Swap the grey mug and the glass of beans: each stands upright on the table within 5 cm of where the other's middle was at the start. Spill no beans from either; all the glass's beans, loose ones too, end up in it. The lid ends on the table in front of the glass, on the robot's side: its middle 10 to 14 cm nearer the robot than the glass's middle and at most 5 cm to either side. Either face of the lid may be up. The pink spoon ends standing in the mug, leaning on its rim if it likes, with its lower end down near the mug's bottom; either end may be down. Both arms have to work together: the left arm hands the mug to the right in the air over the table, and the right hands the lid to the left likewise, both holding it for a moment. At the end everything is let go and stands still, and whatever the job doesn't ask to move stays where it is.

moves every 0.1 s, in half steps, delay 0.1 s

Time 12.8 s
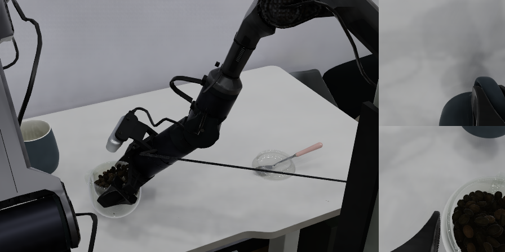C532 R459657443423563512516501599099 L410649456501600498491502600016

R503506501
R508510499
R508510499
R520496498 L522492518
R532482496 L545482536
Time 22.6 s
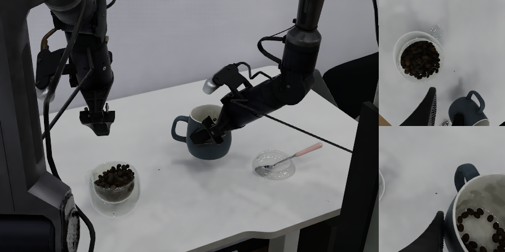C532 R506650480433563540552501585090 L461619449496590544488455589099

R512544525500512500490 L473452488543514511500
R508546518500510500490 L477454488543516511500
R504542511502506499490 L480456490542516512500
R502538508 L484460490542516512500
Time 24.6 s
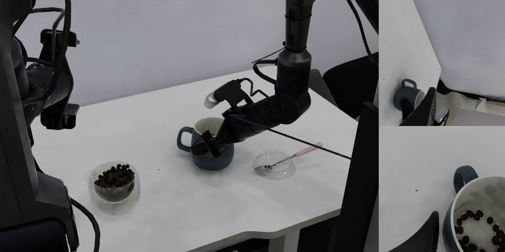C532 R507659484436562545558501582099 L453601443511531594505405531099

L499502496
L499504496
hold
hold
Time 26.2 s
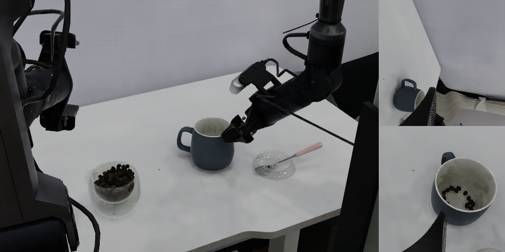C532 R522647479443569545554491583076 L453601442511531594505405531099

R574482502508478453475
R578486502504480453487
R581488504500480454500
R581490504494482454500
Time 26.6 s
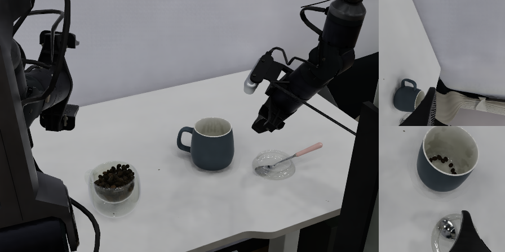C532 R536645478459582540537475589041 L453601442511531594505405531099

R579492504490480455500
R572492509487478458500
R564492511484476461500
R558492511481474466500
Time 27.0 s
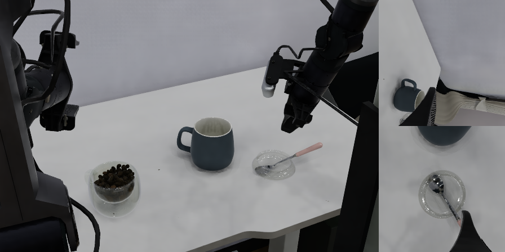C532 R550645478477593529520476595041 L453601442511531594505405531099

R552494511482470470500
R532494509488476481500
R526496509487480485500
R524498509485480486500
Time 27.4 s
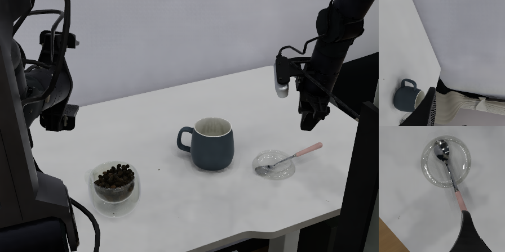C532 R557645478487598517503483599041 L453601442511531594505405531099

R524502509485478486500
R516502505489486491500
R514506504489486493500
R513506507487484492500
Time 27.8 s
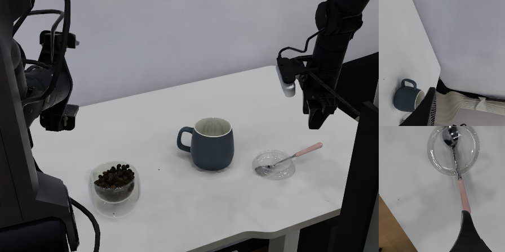C532 R560645478491599510492490599041 L453601442511531594505405531099

R515508508485480492500
R512506505487482493500
R509508503488484495500
R506508505488486495500
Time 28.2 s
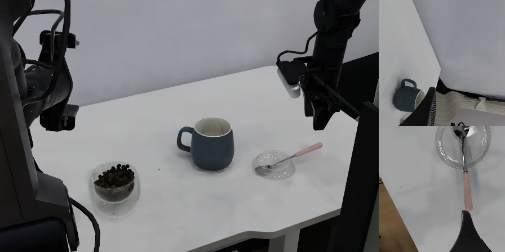C532 R562647478494600502481497598041 L453601442511531594505405531099

R504504505492492496500
R504500505
R502498506
R502498506
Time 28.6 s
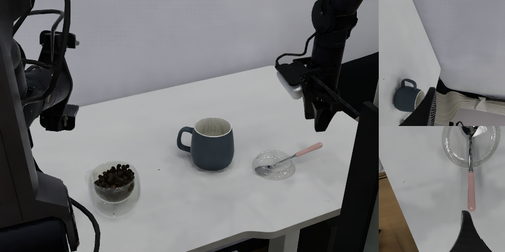C532 R562648478496600498477501597041 L453601442511531594505405531099

R502498506
R502498506
R502500506
R501500504
hold
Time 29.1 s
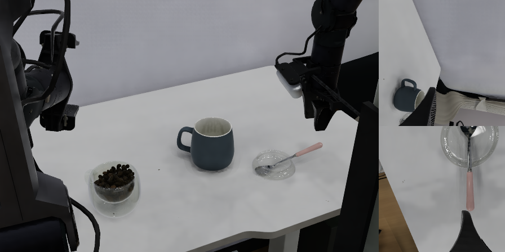C532 R562648478496600498477501597041 L453601442511531594505405531099

hold
hold
R501530497
R500558494
R501574496
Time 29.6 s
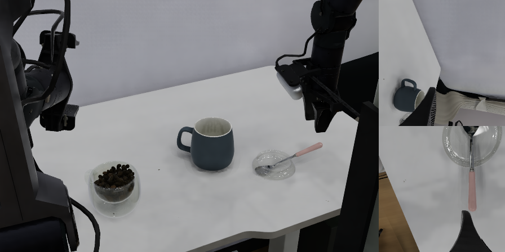C532 R563650478497600496477503597041 L453601442511531594505405531099

R497576499
R495564497
R495554497
R495536497
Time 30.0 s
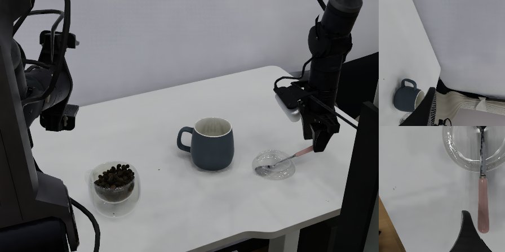C532 R563661478497600496477503597041 L453601442511531594505405531099

R495522497
R496508499
R496504499
R496502499
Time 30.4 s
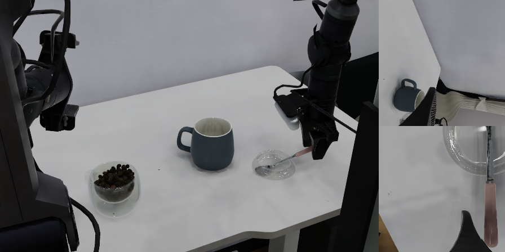C532 R563665478497600496477503597041 L453601442511531594505405531099

R495502497
R495500497503498501460
R497500497501498502460
R499500496501500502475
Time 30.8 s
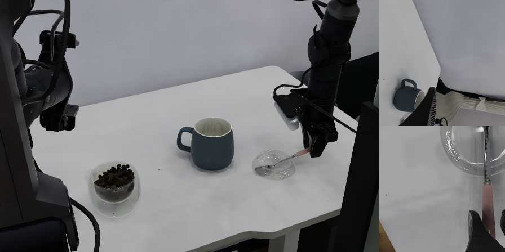C532 R563665478496600498477501597011 L453601442511531594505405531099

R501500496500500500491
R501500497500500500491
R501500497500500500491
hold
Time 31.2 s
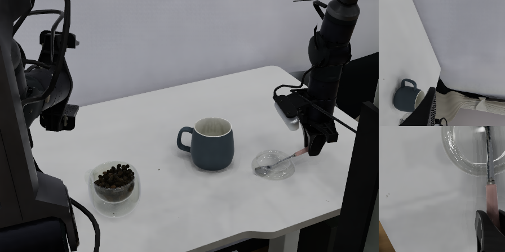C532 R563665478496600498477501597011 L453601442511531594505405531099

hold
R503498501
R503498503
R516490505
R527484506
R537462509
R538442513
R530438509
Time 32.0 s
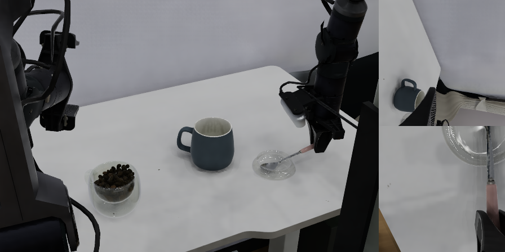C532 R567661479495600499478500598011 L453601442511531594505405531099

R526444502
R516464499
R510480499
R506490500
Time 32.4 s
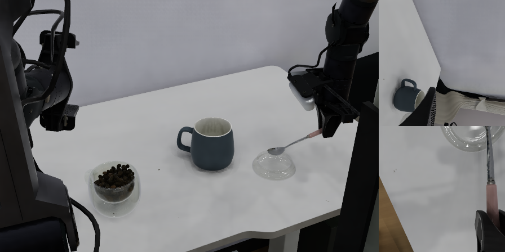C532 R569655480495600499478500597011 L453601442511531594505405531099

R506494500
R507494502
R505494503
R504496501
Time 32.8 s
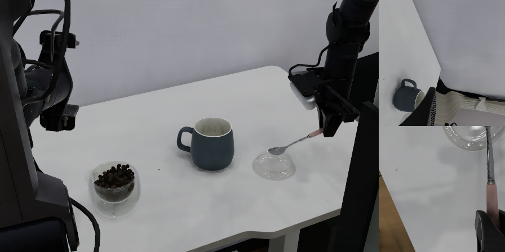C532 R569654479495600498477501597011 L453601442511531594505405531099

R503496501
hold
hold
hold
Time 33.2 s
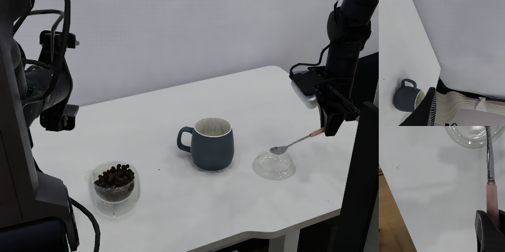C532 R570654479495600498477501597011 L453601442511531594505405531099

hold
R487476504502488493491
R475450506505474488491
R459436509509466482491
R449434510512462479491
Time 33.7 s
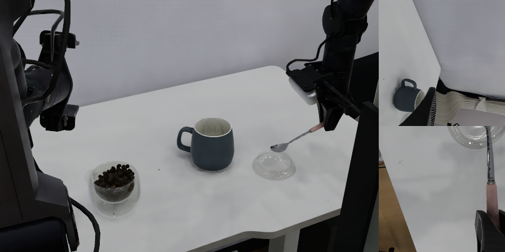C532 R568648480501600499466501594011 L453601442511531594505405531099

R442438510516462476491
R438440511517462476491
R435444514522464476491
R433446515526466475491
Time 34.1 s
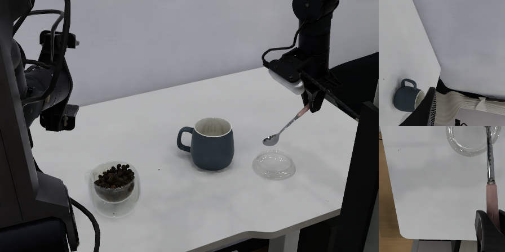C532 R560639481512599508447499585011 L453601442511531594505405531099

R431448515530468476491
R431448515533470477491
R430450516536472480491
R428452517536474482491
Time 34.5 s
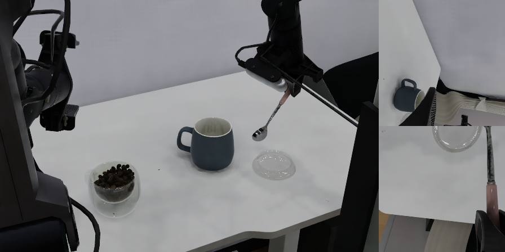C532 R548630484522593530429495570011 L453601442511531594505405531099

R426456517538474482491
R426460517539476484491
R425464515541476485491
R425466515544478486491
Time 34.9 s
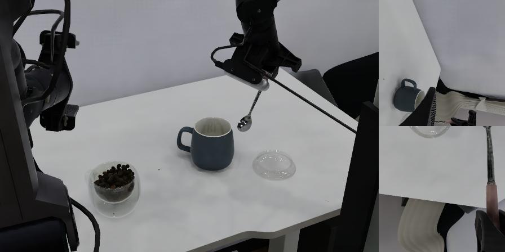C532 R537623488524582552418488556011 L453601442511531594505405531099

R421470516544478488491
R419474517543480491491
R429500514534484494491
R440524510524486497491
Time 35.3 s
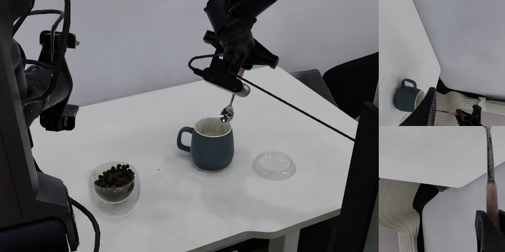C532 R527619490522568570412483544011 L453601442511531594505405531099

R461550504512492498491
R477564501506496500491
R485566499
R486566496
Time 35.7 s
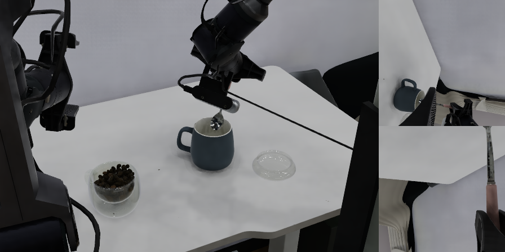C532 R522627492520562576410482539011 L453601442511531594505405531099

R488548495
R492544494
R494542494
R494538494
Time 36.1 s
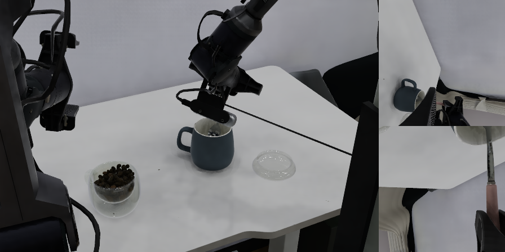C532 R521632492520562576410481539011 L453601442511531594505405531099

R496538493
R496534493
R496534493
R496530493
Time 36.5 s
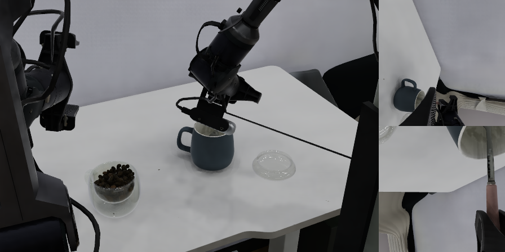C532 R521637492520562576410481539011 L453601442511531594505405531099

R496528493
R496528493
R496528493
R496522493
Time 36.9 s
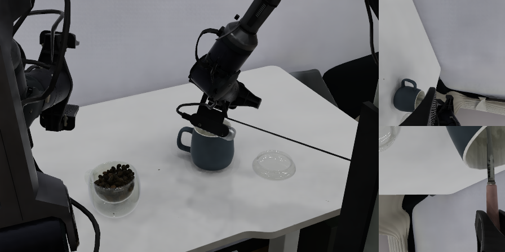C532 R521640492520562576410481539011 L453601442511531594505405531099

R494518494
R494514494
R494512494
R494510494499498503531
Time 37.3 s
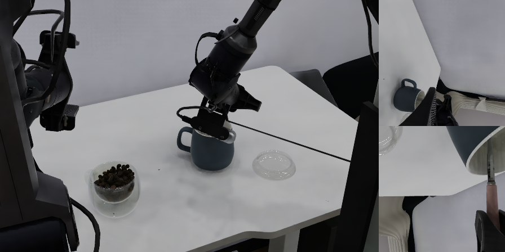C532 R521641492520562576410481539011 L453601442511531594505405531099

R494510494499498503531
R494508494499498503523
R498506494
R501504496
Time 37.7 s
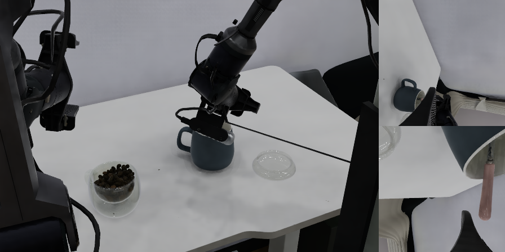C532 R520642492518562576410480538040 L453601442511531594505405531099

hold
R504502499
hold
hold
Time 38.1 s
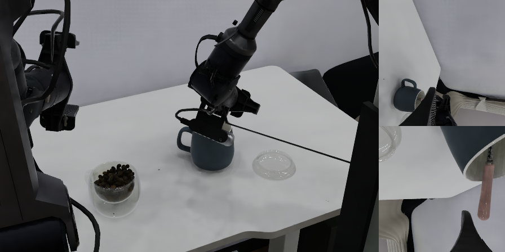C532 R520642491518562576410480538040 L453601442511531594505405531099

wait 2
R497484476
R495466451499498498500
R514468433496496495500
R538474429495496491500
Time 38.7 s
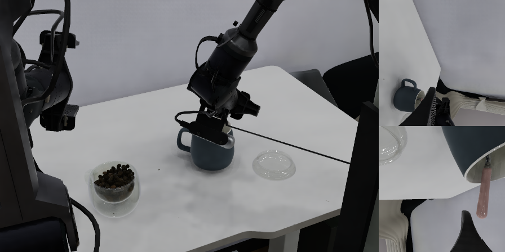C532 R520641487517563576409481536040 L453601442511531594505405531099

R540484454497498490500
R550502467494500489540
R559516473492502488540
R548512481493502492540
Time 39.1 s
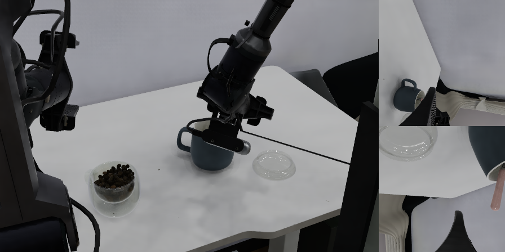C532 R528640478520564574406490534074 L453601442511531594505405531099

R544520480490502495526
R543526482488502495514
R547534483486500496500
R544538486484500497500
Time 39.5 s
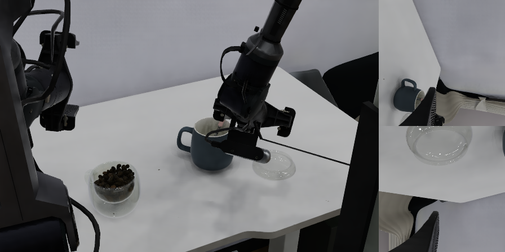C532 R536645475523568570406496534099 L453601442511531594505405531099

R537538490485500499500
R530536495485502499500
R522528497489502499500
R518524498492502501500
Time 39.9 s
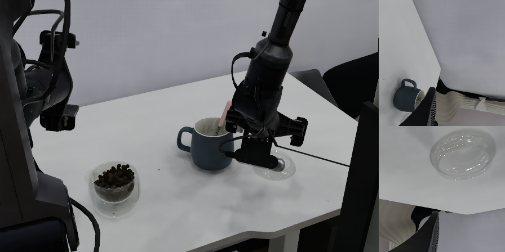C532 R541651473523573565406500534099 L453601442511531594505405531099

R515524500492502501500
R513522502492502501500
R511518503494502500500
R511516501494502500500
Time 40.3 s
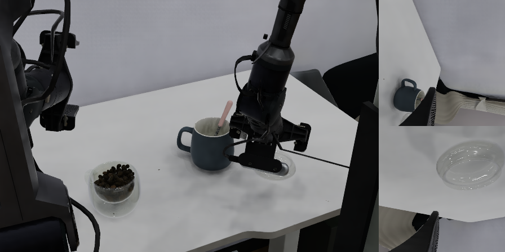C532 R542654472522575562406500534099 L453601442511531594505405531099

R509518501494502502500
R509520501492504502500
R509518501492504502500
R509512501
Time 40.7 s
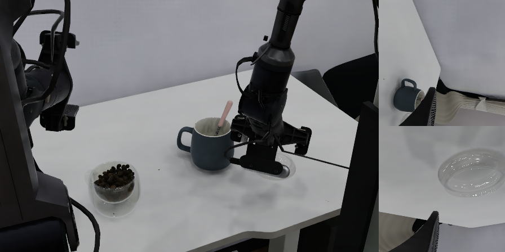C532 R542656472522578559406500534099 L453601442511531594505405531099

R507506502
R505504503
R505502503
R507502502
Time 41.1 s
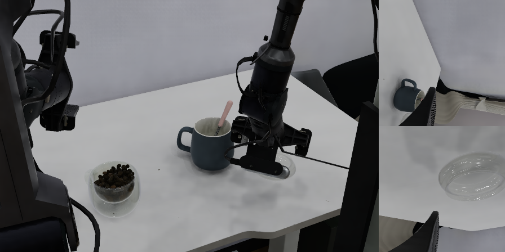C532 R542657472521579558406500534099 L453601442511531594505405531099

R507502502
R505502503
hold
hold
hold
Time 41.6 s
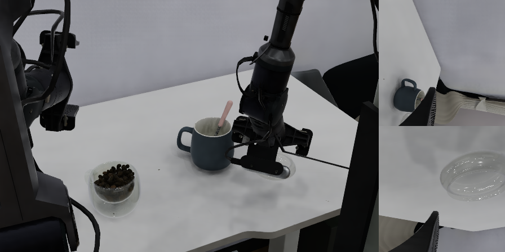C532 R543657472522579558406500535099 L453601442511531594505405531099

hold
R504522507
R509544514
R509552516
R503550516
R493542513
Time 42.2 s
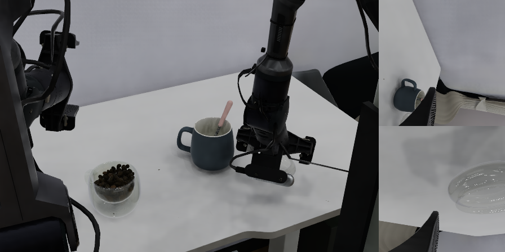C532 R547665474524579557406503535099 L453601442511531594505405531099

R488538510
R486530509
R487524506
R487514506
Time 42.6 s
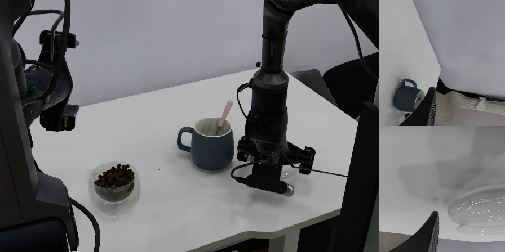C532 R547670475524579557406503535099 L453601442511531594505405531099

R489506504
R489500506
R489500506
R489498504
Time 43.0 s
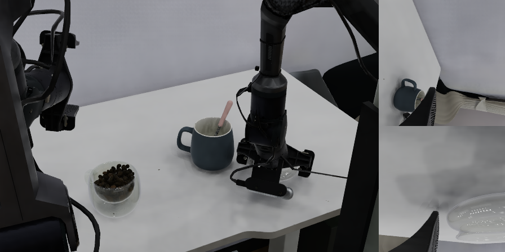C532 R546672475523579557406502535099 L453601442511531594505405531099

R489498504
R490498503503500501460
R494496502503500501460
R498492501503500501460
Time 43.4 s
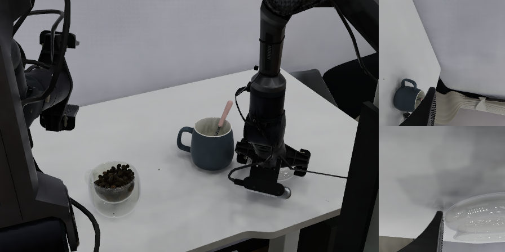C532 R545672475522579557406501535091 L453601442511531594505405531099

R500486500500500500460
R502462499500500500460
R500436500
R502446499
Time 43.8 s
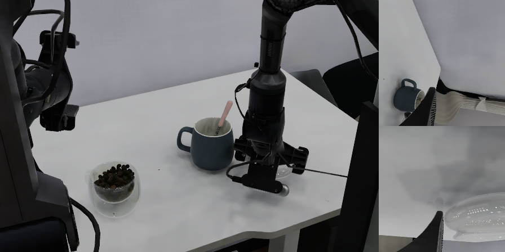C532 R544667476521579558406499535091 L453601442511531594505405531099

R508470498
R510488497
R510492497
R508492498
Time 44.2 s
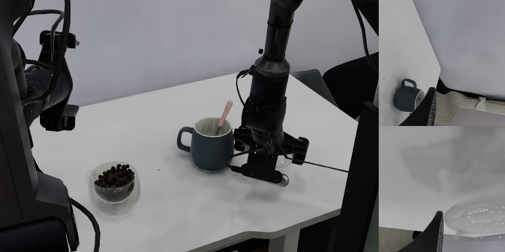C532 R544665476521579558406500535091 L453601442511531594505405531099

R506492498
R504494499
R504496499
hold
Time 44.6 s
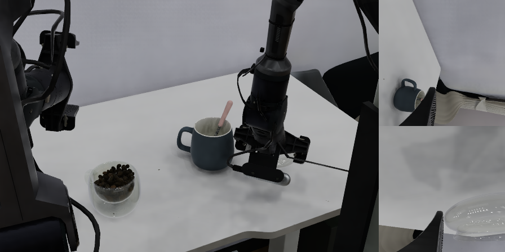C532 R544664476521579557406500535091 L453601442511531594505405531099

hold
hold
hold
R495470497503512503490
R492440496502524508490
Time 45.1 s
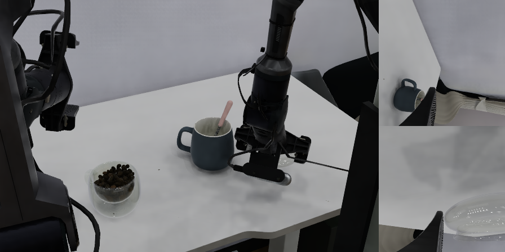C532 R545663475522579557407500536091 L453601442511531594505405531099

R484422490500532513490
R476420484497534518490
R464424478491534524490
R458426473485534526490
